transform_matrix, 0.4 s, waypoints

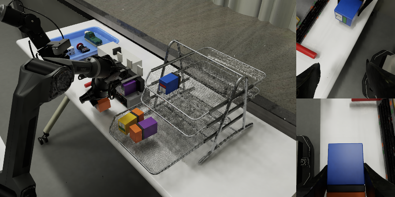R 382 -9 54, 7 51 -86, 100 -1 7, 46. L 322 130 108, 26 -46 -85, -87 -50 0, 69. Camera 4 -789 704, 49 63 -61, 79 -61 1
right matrix: -0.031 0.997 0.068 0.382 0.860 -0.009 0.511 -0.009 0.510 0.074 -0.857 0.054; gripper: 0.046
left matrix: 0.426 -0.866 0.262 0.322 -0.735 -0.500 -0.458 0.130 0.527 0.003 -0.850 0.108; gripper: 0.069

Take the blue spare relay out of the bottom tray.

right matrix: 0.060 0.998 -0.016 0.363 0.832 -0.041 0.553 0.012 0.552 -0.046 -0.833 0.031; gripper: 0.030
left matrix: 0.427 -0.869 0.251 0.323 -0.737 -0.495 -0.461 0.130 0.524 0.012 -0.851 0.108; gripper: 0.070
